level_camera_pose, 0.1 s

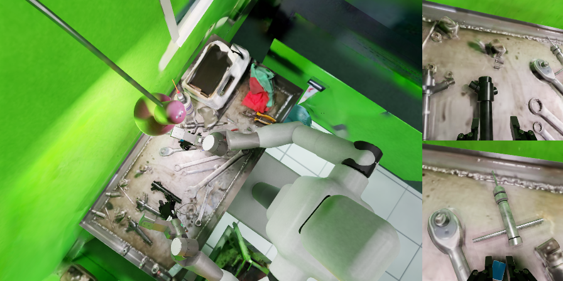R -152 1190 110, -62 77 15, 34 9 94, 17. L -217 1115 -155, -42 69 59, 55 -33 77, 39. Camera 1212, -1 100 9, 100 1 0
R462797277438577515534509594017 L446779211458569559555467577039

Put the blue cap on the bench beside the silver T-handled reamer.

R462798278438577515534509594000 L446779211458569559555467577040
